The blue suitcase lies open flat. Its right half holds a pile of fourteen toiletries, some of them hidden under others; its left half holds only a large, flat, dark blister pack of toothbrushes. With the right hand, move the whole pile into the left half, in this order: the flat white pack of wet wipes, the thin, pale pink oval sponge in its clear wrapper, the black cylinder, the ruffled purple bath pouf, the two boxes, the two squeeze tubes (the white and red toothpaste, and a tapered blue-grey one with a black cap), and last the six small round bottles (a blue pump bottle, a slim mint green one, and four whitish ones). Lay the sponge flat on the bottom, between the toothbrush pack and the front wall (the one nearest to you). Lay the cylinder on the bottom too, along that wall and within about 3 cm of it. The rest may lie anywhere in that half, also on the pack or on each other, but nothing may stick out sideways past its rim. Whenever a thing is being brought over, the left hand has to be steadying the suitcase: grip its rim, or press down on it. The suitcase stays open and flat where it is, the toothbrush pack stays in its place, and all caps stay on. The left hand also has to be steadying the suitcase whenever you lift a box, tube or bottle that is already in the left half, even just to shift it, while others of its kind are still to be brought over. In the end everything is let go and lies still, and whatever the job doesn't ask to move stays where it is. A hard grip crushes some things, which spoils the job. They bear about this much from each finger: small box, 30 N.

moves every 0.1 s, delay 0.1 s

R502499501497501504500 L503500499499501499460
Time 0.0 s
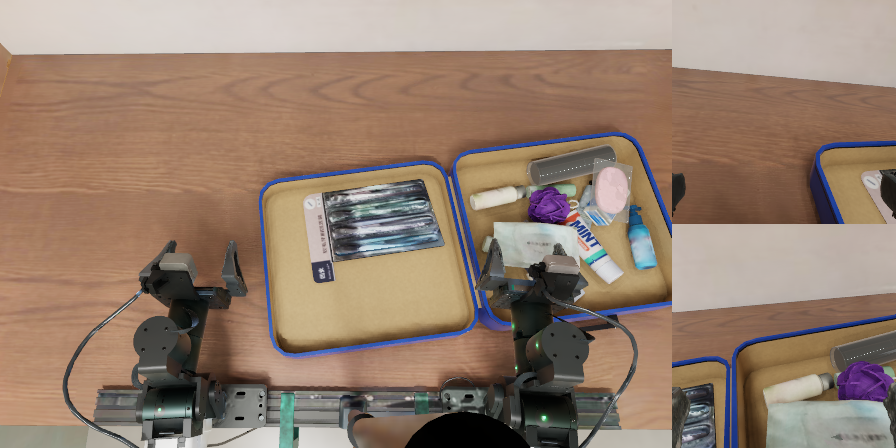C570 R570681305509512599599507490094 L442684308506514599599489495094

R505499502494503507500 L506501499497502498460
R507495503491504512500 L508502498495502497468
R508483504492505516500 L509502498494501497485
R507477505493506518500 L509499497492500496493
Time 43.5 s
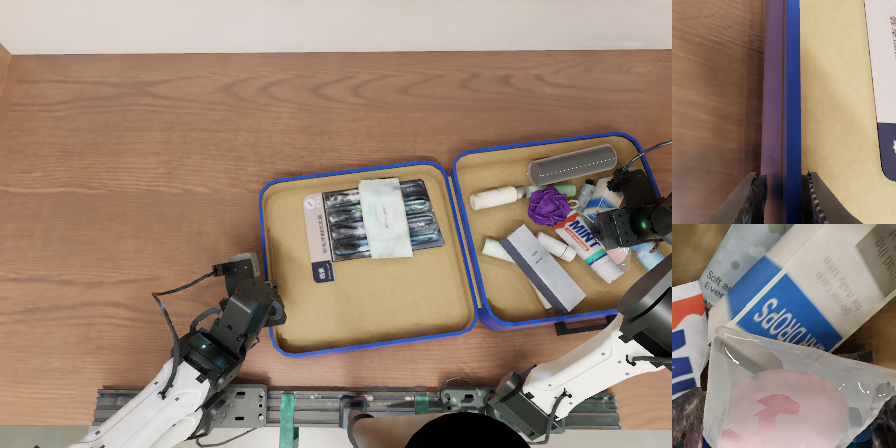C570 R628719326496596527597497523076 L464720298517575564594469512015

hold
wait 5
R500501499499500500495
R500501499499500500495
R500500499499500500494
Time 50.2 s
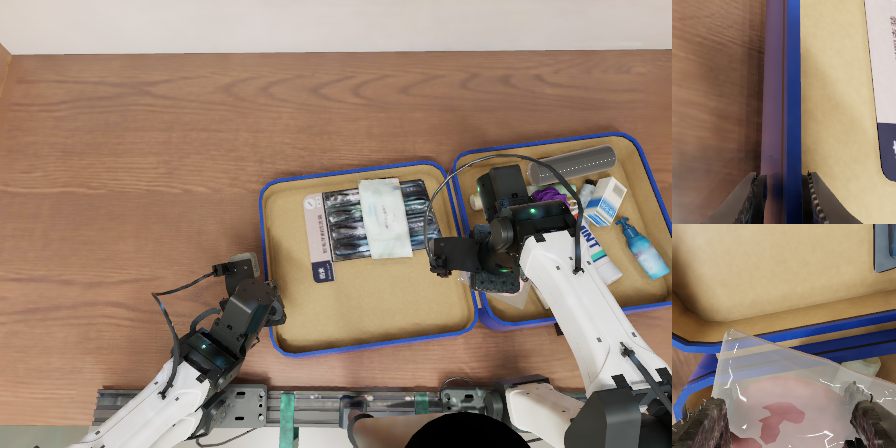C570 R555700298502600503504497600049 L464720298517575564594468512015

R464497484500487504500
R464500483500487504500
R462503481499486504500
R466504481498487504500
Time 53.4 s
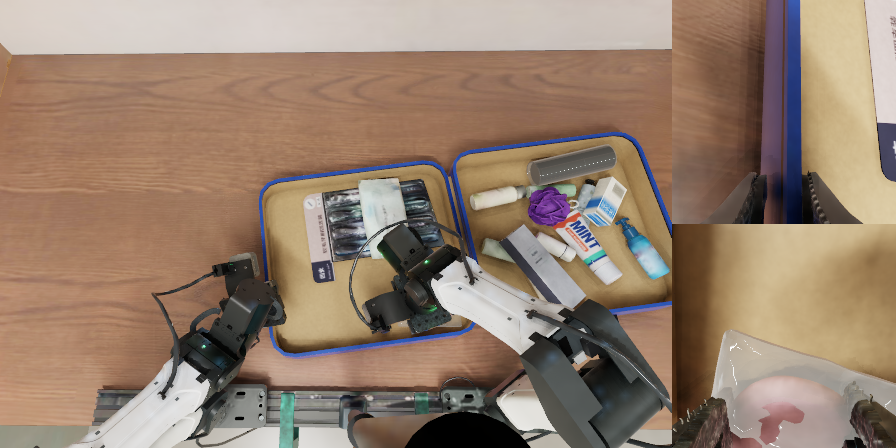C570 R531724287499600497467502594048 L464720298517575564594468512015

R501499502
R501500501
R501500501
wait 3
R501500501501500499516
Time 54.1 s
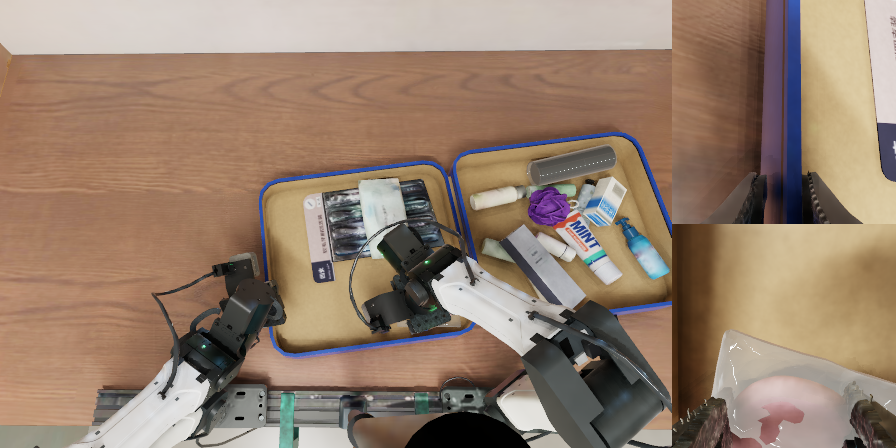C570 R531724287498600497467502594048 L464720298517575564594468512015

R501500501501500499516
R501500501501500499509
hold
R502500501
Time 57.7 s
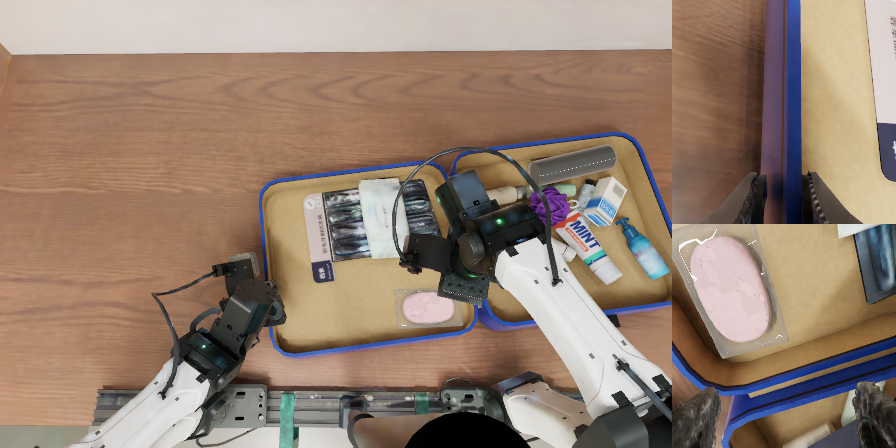C570 R546696297501600505523494597064 L464720298517575564594468513015

hold
hold
hold
R508501505501508499500
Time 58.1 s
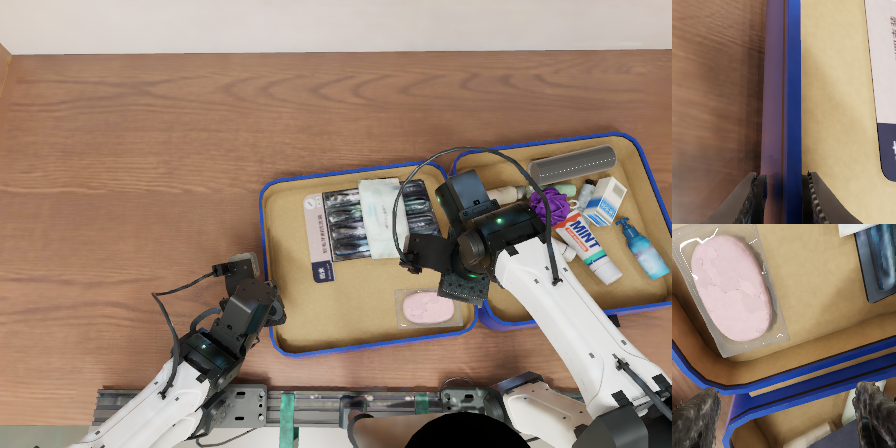C570 R546697297501600505523495597064 L464720298517575564594468513015

R515501510502516500500
R520500514504522500500
R521500517505525500500
R521500518506525500500
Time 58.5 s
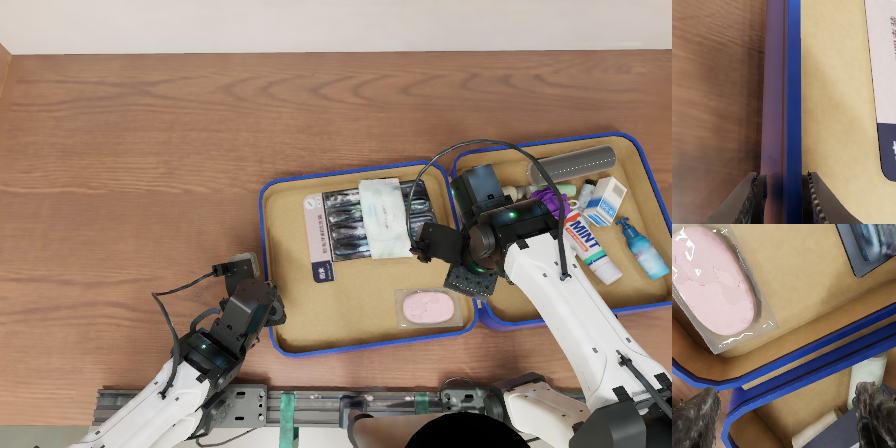C570 R552697300503600507542493590064 L464720298517575564594468513015

R522500518506526501500
R522500517505526501500
R522500517505526501500
R521500518506526502500
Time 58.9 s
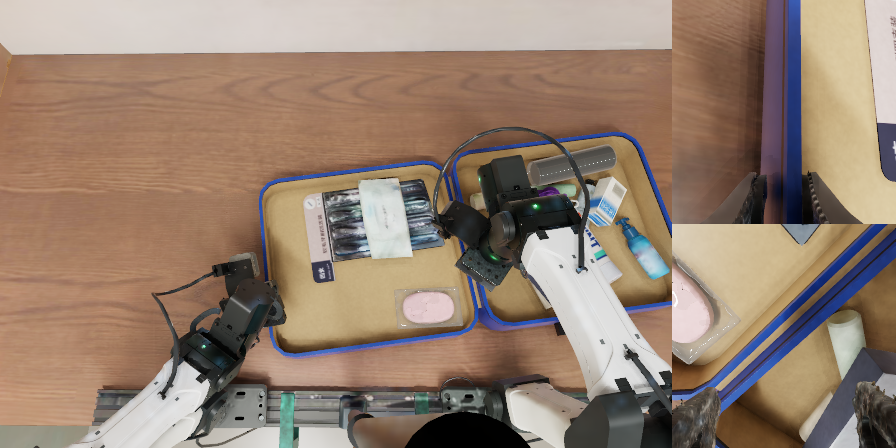C570 R559697306504599511566489575064 L464720298517575564594468513015

R521500517506526502500
R521499517506526502500
R521500517506526502500
R522500518506527503500
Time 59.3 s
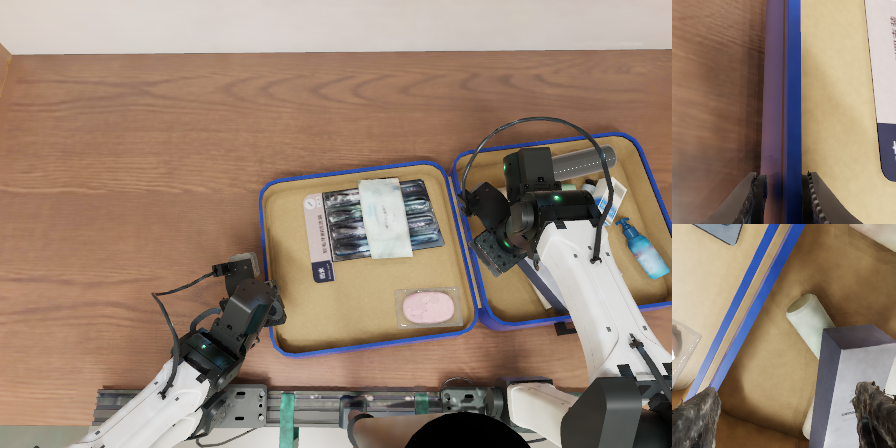C570 R567697311506599515584487553064 L464720298517575564594468513015

R522499517506527503500
R522499518506527504500
R521499518507526504500
R521500518507526504500
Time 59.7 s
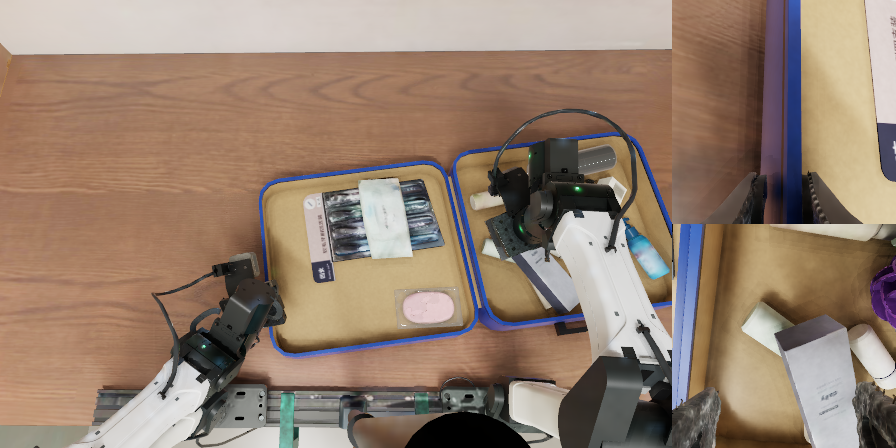C570 R575697316508598519596487526064 L464720298517575564594468513015

R520500517507526505500
R520499518507526505500
R520499518507526506500
R520499518507526506500
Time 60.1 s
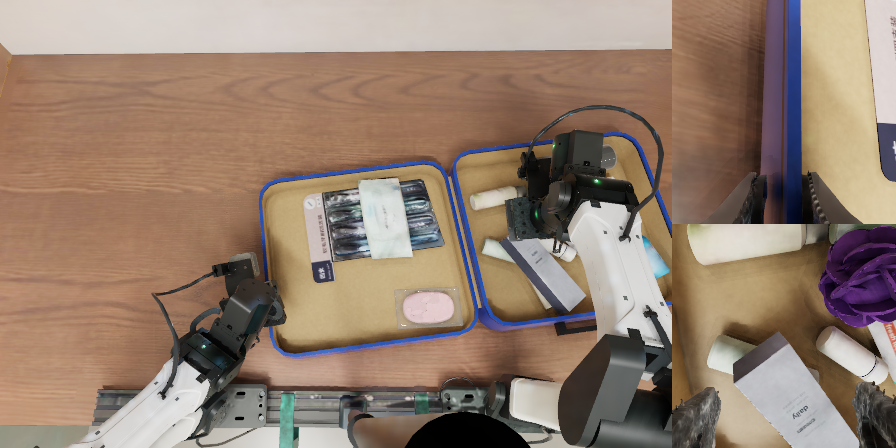C570 R582697321511597523599490498064 L464720298517575564594468513015

R521499518507526507500
R520499518508526507500
R519499519509526507500
R518500519508526508500
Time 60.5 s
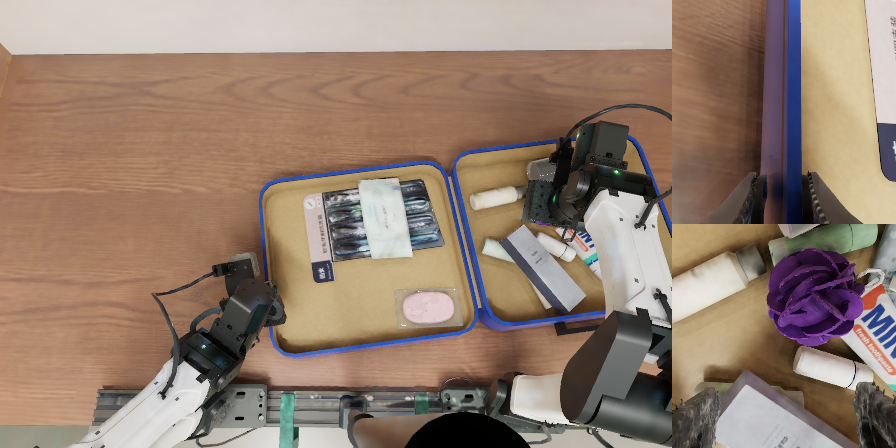C570 R591697326513595527595495470064 L464720298517575564594468513015

R518500519508526509500
R519500519509526509500
R518499519509525509500
R518499519509525510500
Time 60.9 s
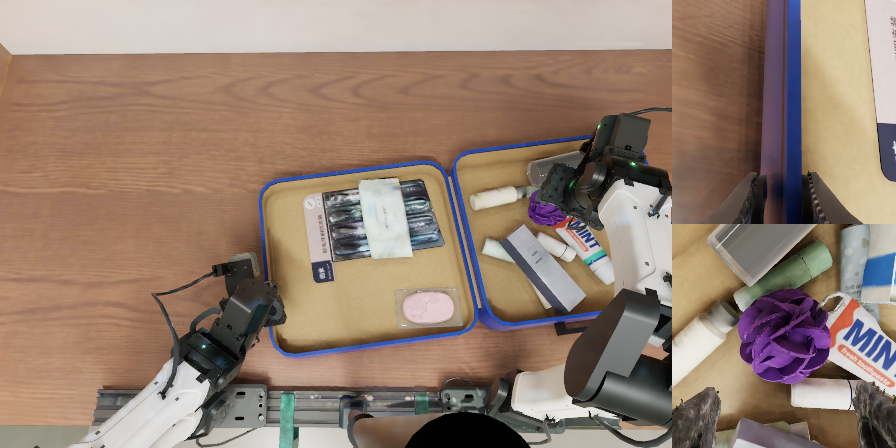C570 R598697332515594530584504445064 L464720298517575564594468513015

R519499520509525510500
R519500519510525510500
R519499519510525510500
R518500519510525511500
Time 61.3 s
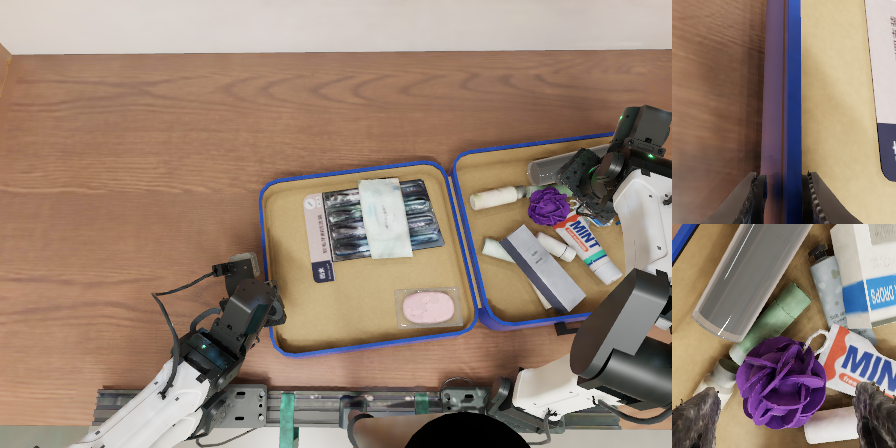C570 R606697337517592534566516426064 L464720298517575564594468513015

R519499520510525511500
R517500519509523511500
R515500517508520510500
R512500515507517508500
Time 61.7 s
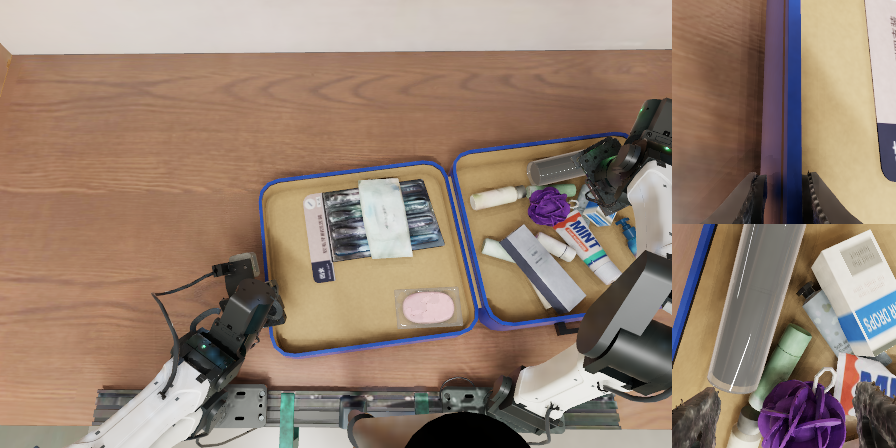C570 R613697342517591538544527414064 L464720298517575564594468513015

R506500510506511506500
R505499509505509505500
R505499509505508505500
R506500510505508504500
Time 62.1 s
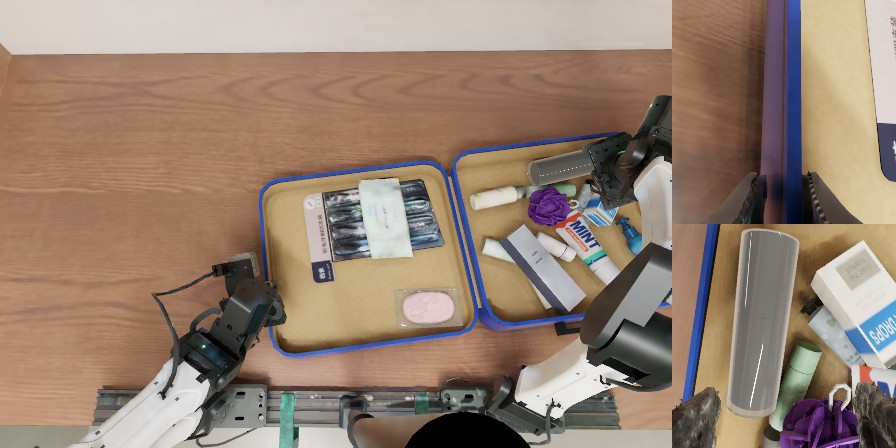C570 R615697344518590540532533411064 L464720298517575564594468513015

R506501510504507504500
R505500510504507504500
R506499510505506504500
R503500508504504503500
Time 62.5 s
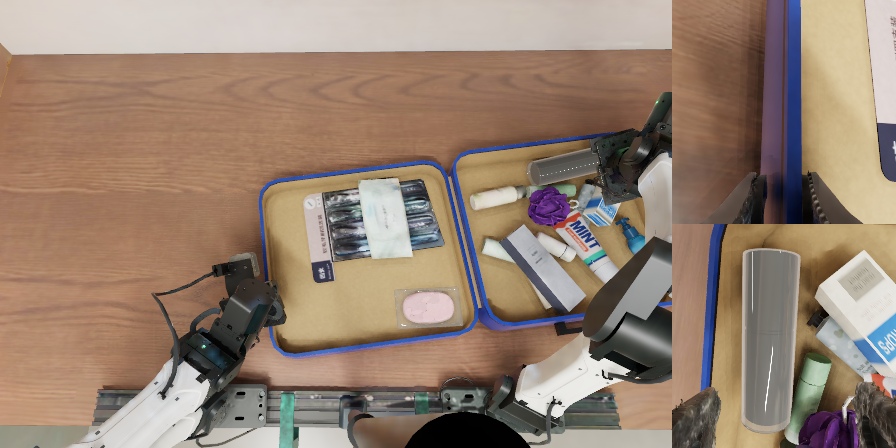C570 R618697346518589541523537410064 L464720298517575564594468513015

R502500506503502502500
R499501505
R499500505
R499500505
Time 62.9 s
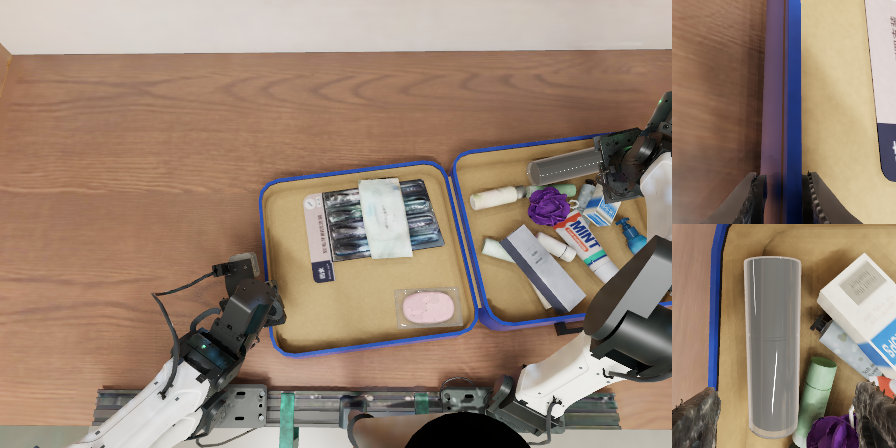C570 R618697346518589542521538410064 L464720298517575564594468513015

R499500505
R499501504
R499500502
hold
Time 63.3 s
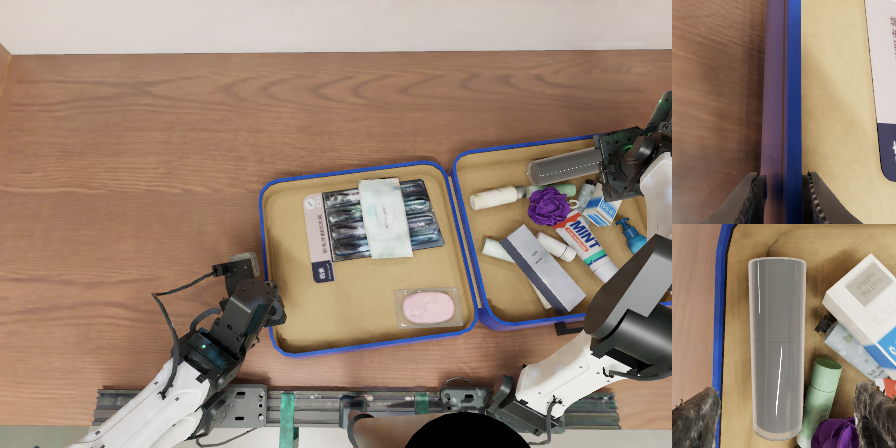C570 R618697347518589543521539410064 L464720298517575564594468513015

hold
hold
R496510505499500500500
R493520510497499501500
R491533513495500501500
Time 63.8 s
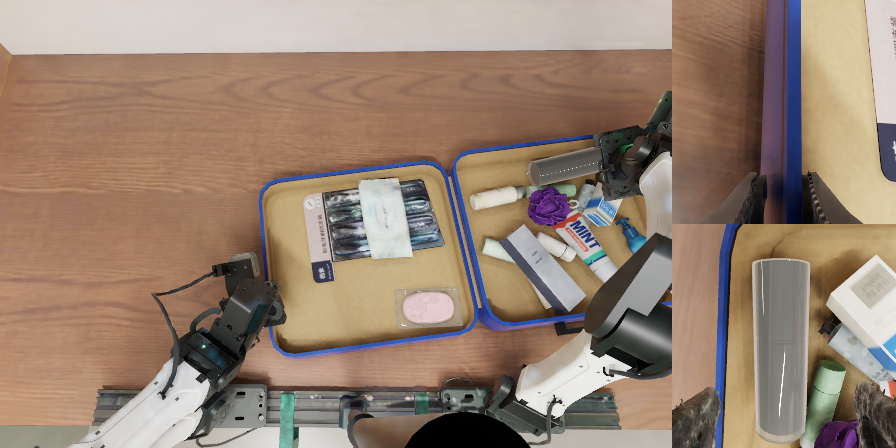C570 R618699349518589543520539410064 L464720298517575564594468513015

R487539515494499501500
R488531512495500500500
R493526510496501498500
R498521509498501497500
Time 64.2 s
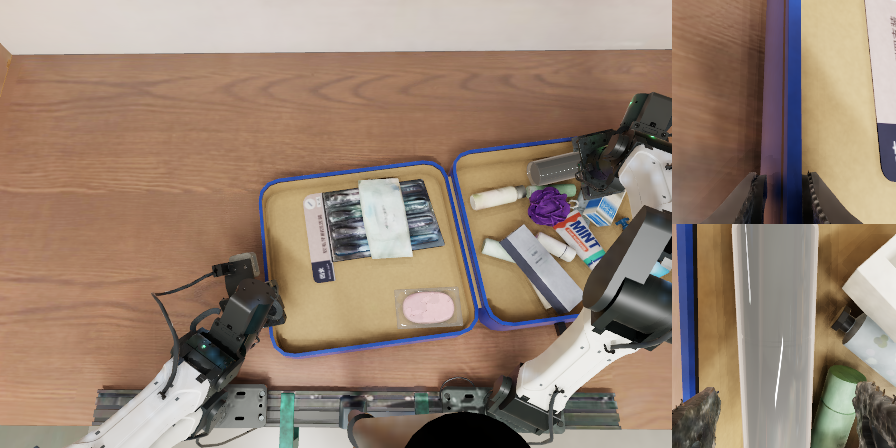C570 R614711353514591539521536409064 L464720298517575564594468513015

R500520507498501497500
R499519504497501497500
R499516504498501497500
R499513504499501497500
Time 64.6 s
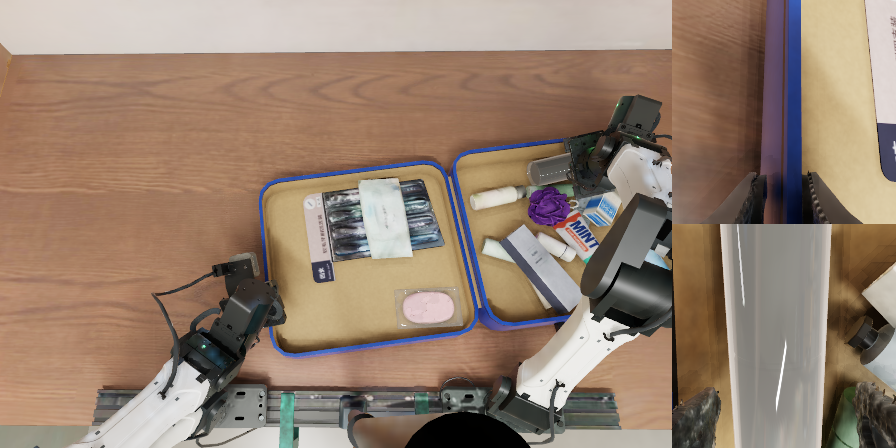C570 R615717356515591539521536409064 L464720298517575564594468513015

R499510502498501497500
R498510500498501498500
R498511500
R497513500
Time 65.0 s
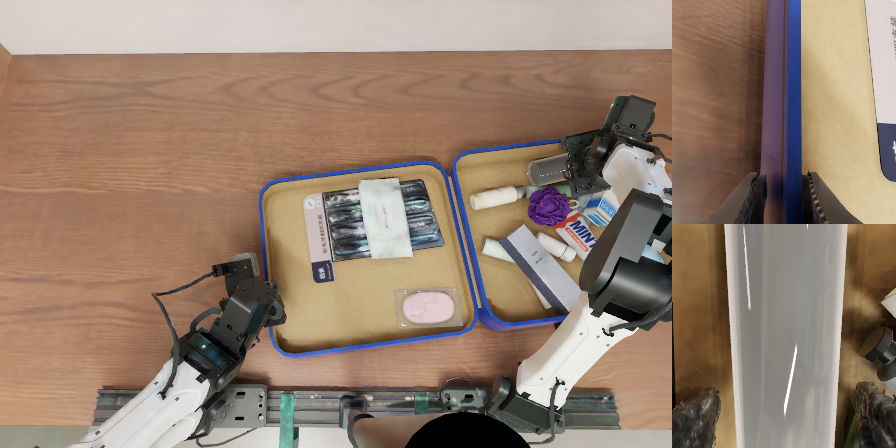C570 R615718358516590540521537409064 L464720298517575564594468513015

R497513500
R497512501498500498500
R498510500
R498507498498500498500
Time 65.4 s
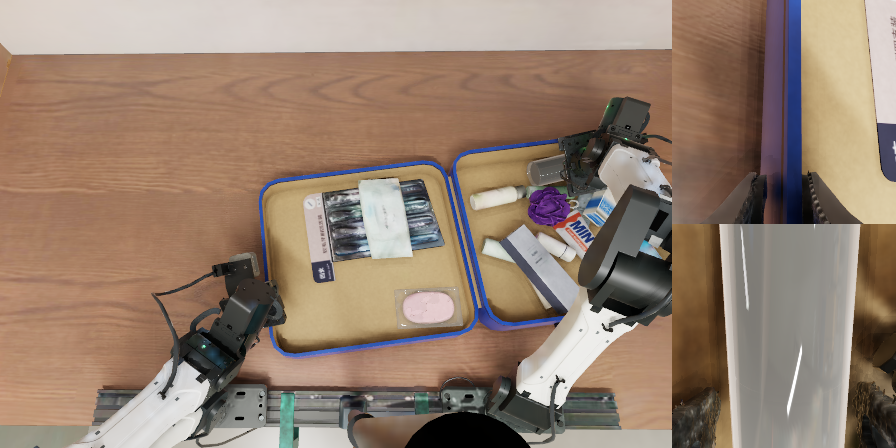C570 R615721360516590541521537410064 L464720298517575564594468513015

R498506497497501498500
R498506497497501498500
R498505497497500498494
R499505497497500498494
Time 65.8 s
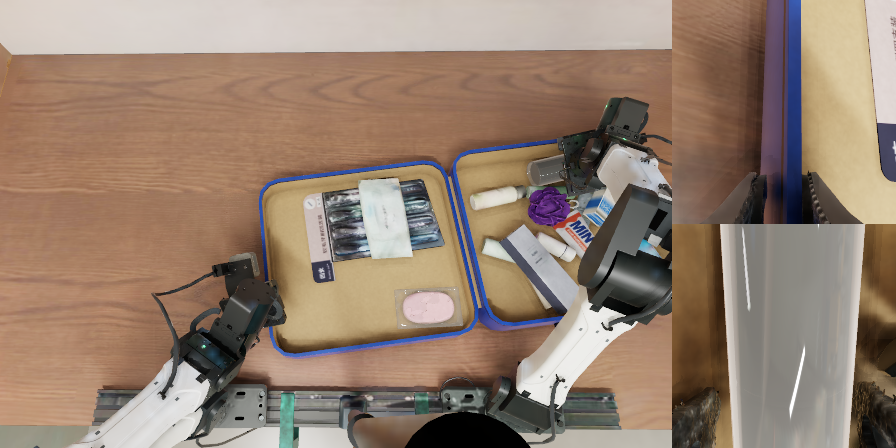C570 R615721360517590541521537409061 L464720298517575564594468513015

R499504497498500499489
R499503497499500499489
R499501497499500499489
R499501497499500500489
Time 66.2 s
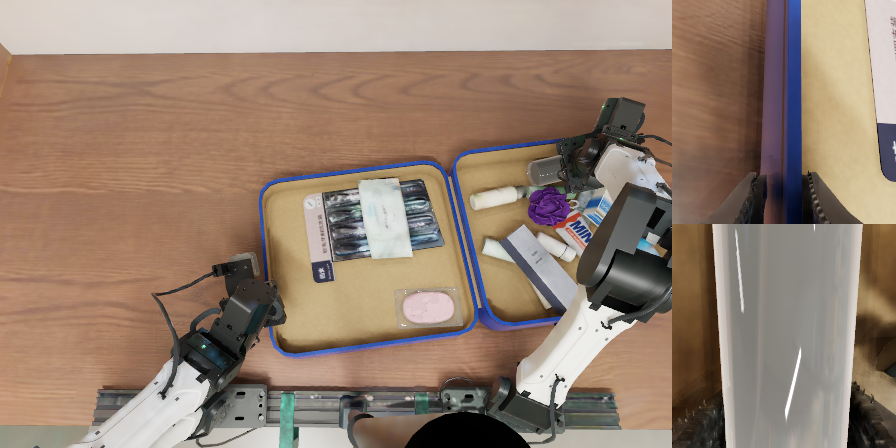C570 R615722359518590539521536409047 L464720298517575564594468513015

R499502498499500500489
R499501498499500500494
R499501498499500500494
R499501498499500500494
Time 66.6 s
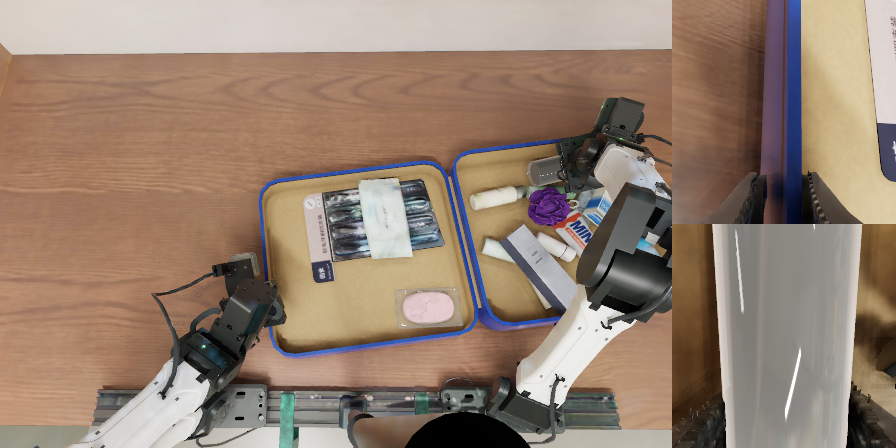C570 R615722359518590539521535409047 L464720298517575564594468513015

R499501498499500500504
R499501498
R499501498
R499501498
R499501498
R499501498
R499501498
R501494498501500500500
R502486498
R504473496502500499500
R506459495504500498500
R510437496507500497500
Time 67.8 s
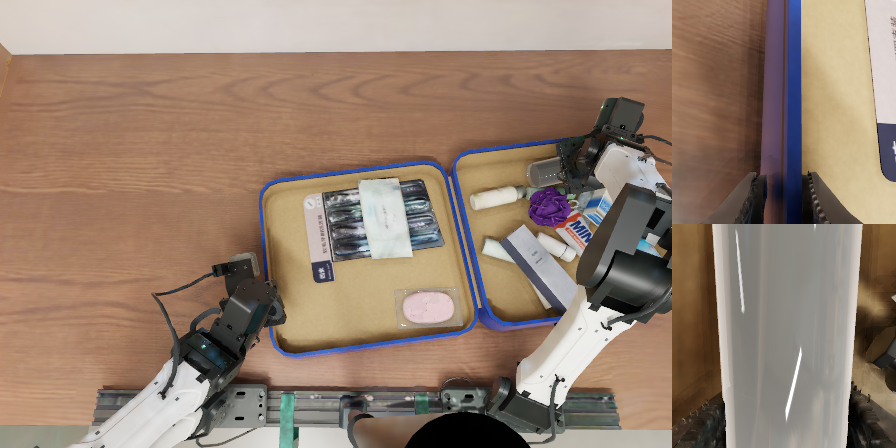C570 R613721356517592535521532407047 L464720298517575564594468513015

R514415499511500495500
R515422506513500495500
R507427503511494494500
R494439490504487494500
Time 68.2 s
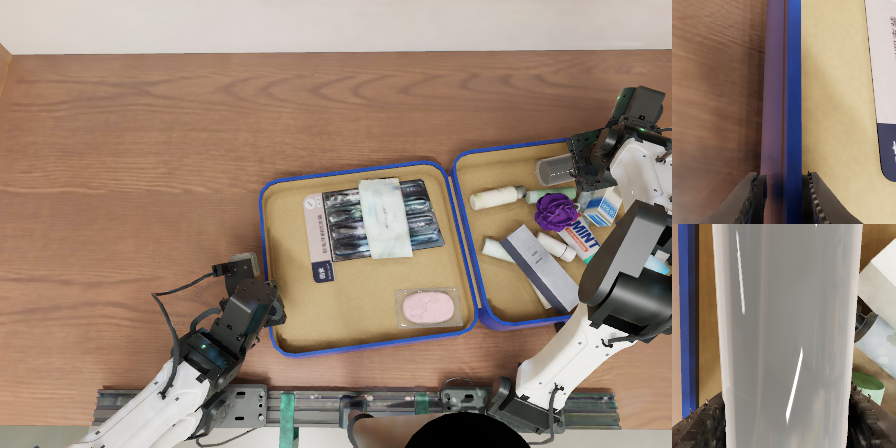C570 R614706354519591537522533408047 L464720298517575564594468513015

R481452481498481494500
R477458482498478494500
R472467484498475493500
R469476484497474494500
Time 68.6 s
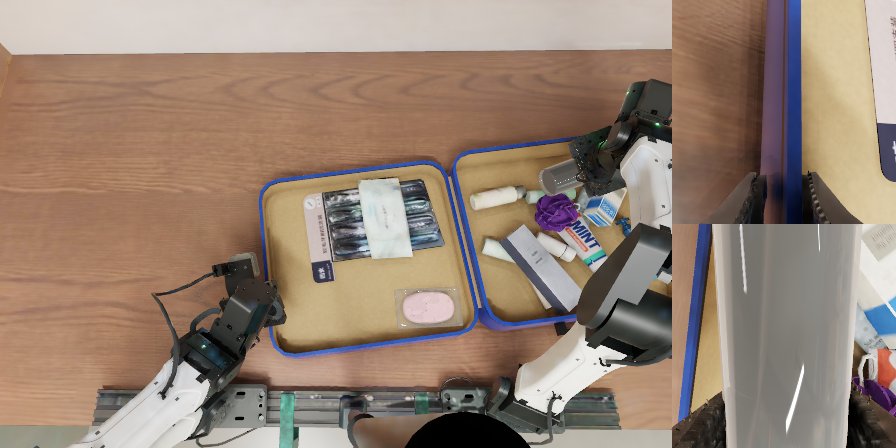C570 R607698346515594531539523411047 L464720298517575564594468513015

R468483481496473494500
R469485479496473494500
R480485486499480496500
R482484489500482496500
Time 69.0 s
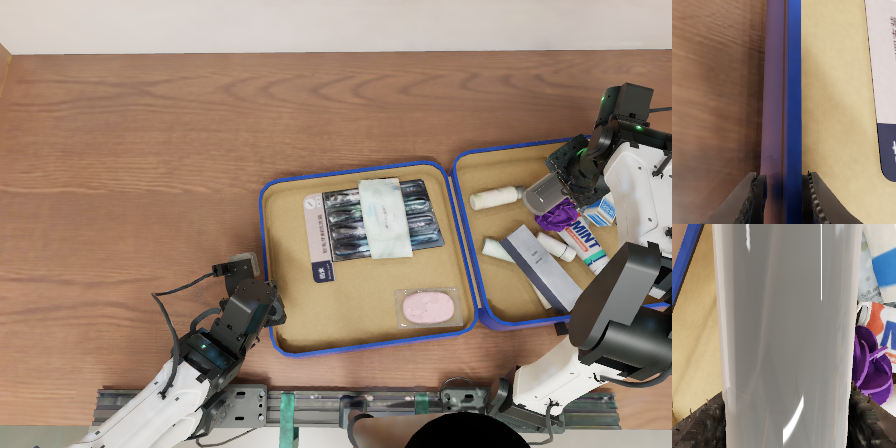C570 R597698339511596525561514422047 L464720298517575564594468513015

R483485489500483496500
R480487487499483497500
R487486492501487497500
R491486493502489498500
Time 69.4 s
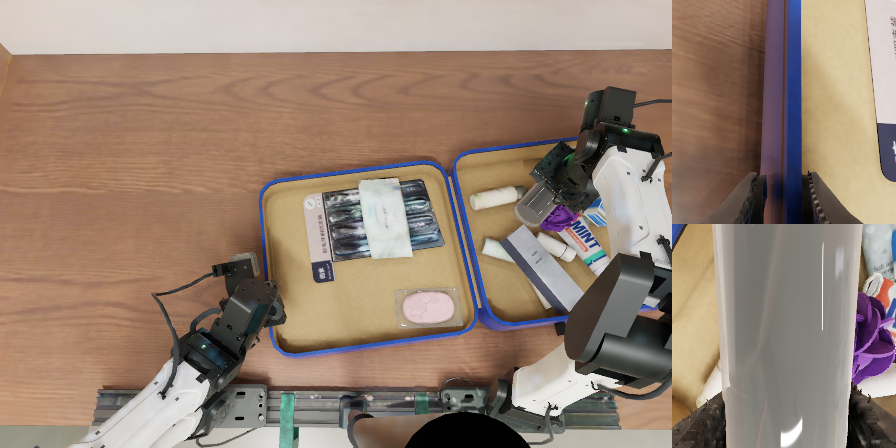C570 R591697336509597522572509432047 L464720298517575564594468513015

R491487493502490498500
R490487492502490498500
R490487494503491498500
R491487494503492499500
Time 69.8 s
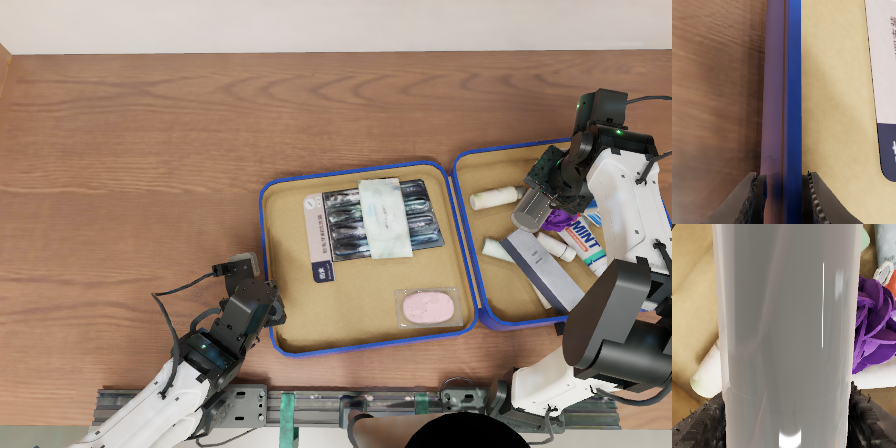C570 R589697335508597521578507438047 L464720298517575564594468513015

R492488494502492499500
R492488494502492499500
R493488495503494499500
R496488496504496499500
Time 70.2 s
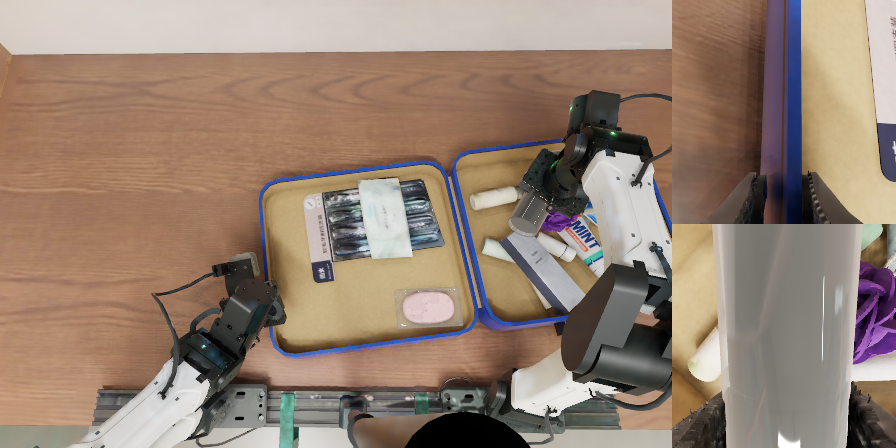C570 R586697333507598519582505443047 L464720298517575564594468513015

R498487497504497499500
R499488498504498499500
R499488499504498500500
R499488499504499500500
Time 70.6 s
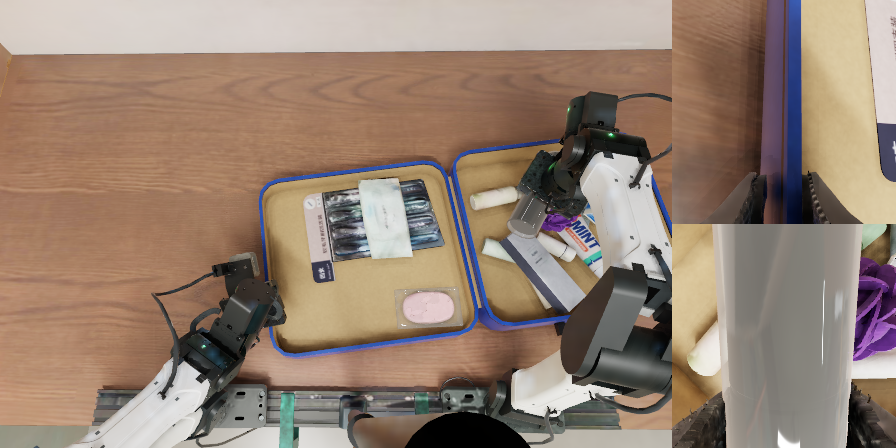C570 R586697333508598520583505444047 L464720298517575564594468513015

R499490499503499500500
R499494499
hold
hold
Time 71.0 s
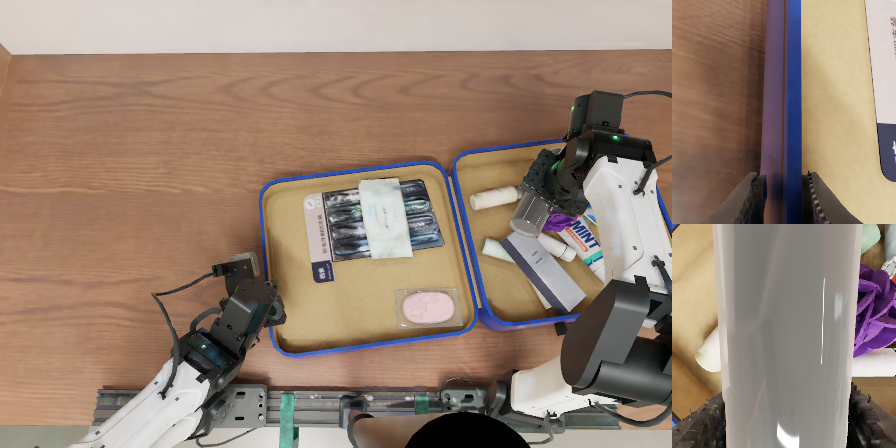C570 R586694333508597522583506445047 L464720298517575564594468513015

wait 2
R489501493498492500500
R479501487495484499500
R470500482494478499500
R467499484495475499500
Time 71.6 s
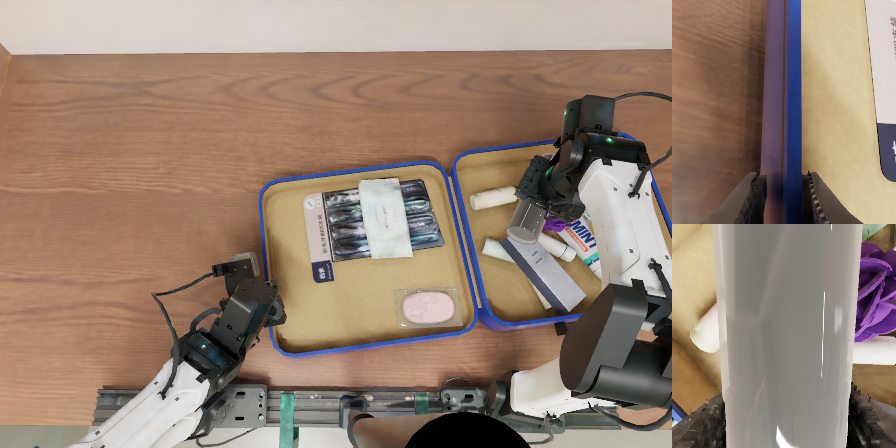C570 R581695328506598518589502455047 L464720298517575564594468513015

R468499483495474499500
R468499482495473499500
R468500482495473500500
R468500482495473501500
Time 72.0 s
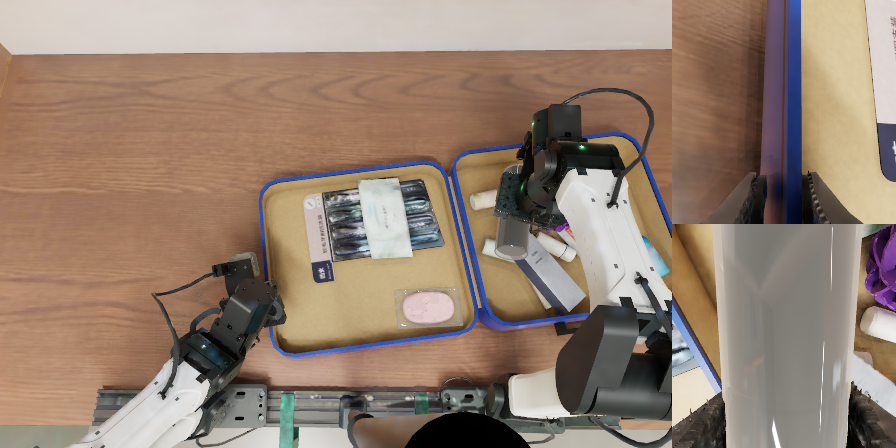C570 R570694322503599512598499481047 L464720298517575564594468513015

R467501482495474501500
R467501481495474502500
R467501481495473502500
R467500481496473503500
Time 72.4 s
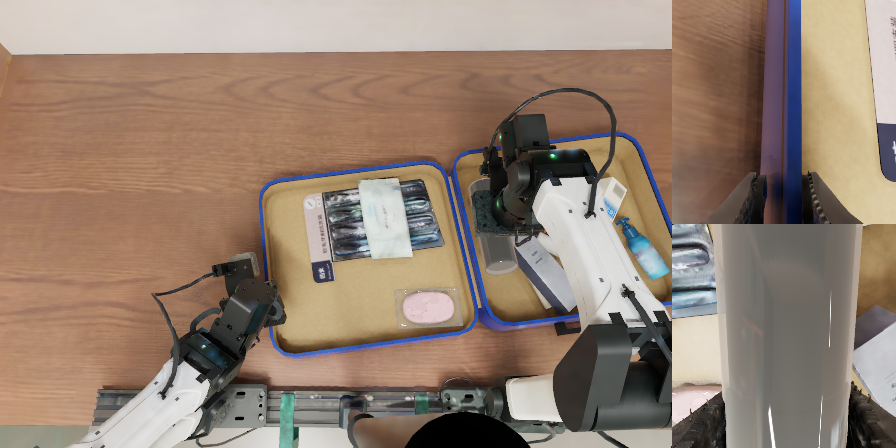C570 R560694316500600506600500509047 L464720298517575564594468513015

R467501481496473504500
R467501480495474504500
R466501480495474504500
R466501480495474505500
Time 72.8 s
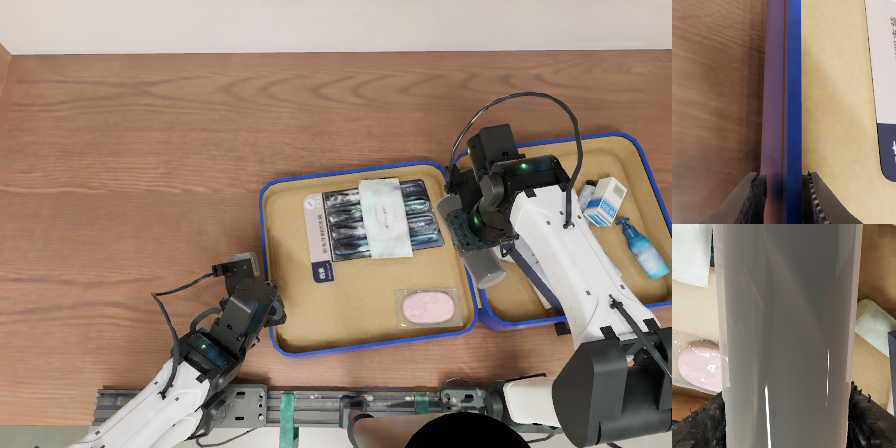C570 R549694309496600500593503537047 L464720298517575564594468513015

R466501480496474506500
R466501479496474506500
R466501478496474507500
R466501478495474507500
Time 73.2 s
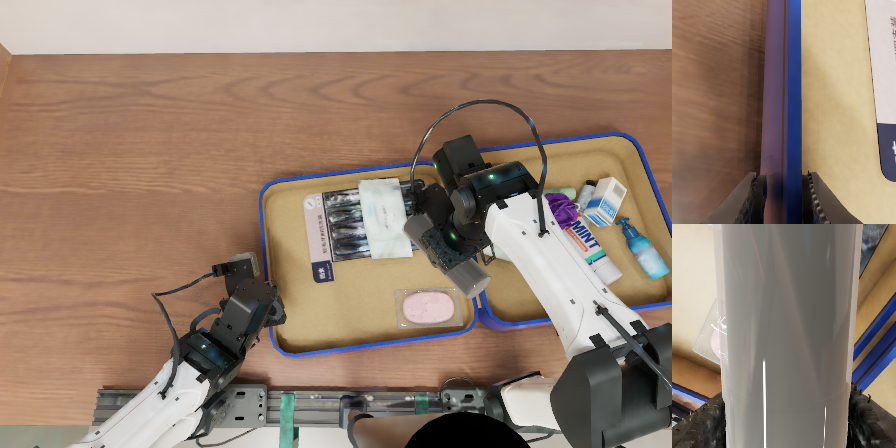C570 R538694303492600496579509561047 L464720298517575564594468513015

R466501477495474508500
R465501477496474508500
R465501478496474508500
R466502477495474508500
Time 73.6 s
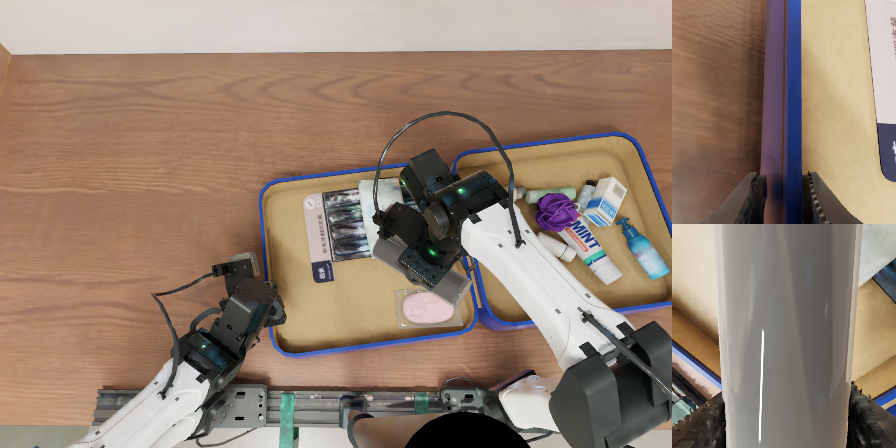C570 R528694297488599490558515580047 L464720298517575564594468513015

R466502477495474509500
R465503478495475509500
R464504477494475509500
R464506477494475509500
